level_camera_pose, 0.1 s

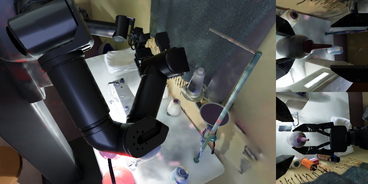R 76 617 663, -21 77 60, 95 1 32, 71. L 63 701 705, 26 58 -77, -95 1 -32, 47. Camera 910, 0 75 66, 100 0 0
R519654416479577560595501532071 L516675426526558423405501468047

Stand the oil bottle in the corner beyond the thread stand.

R519657417479577560595501532070 L516675426526558423405501468003
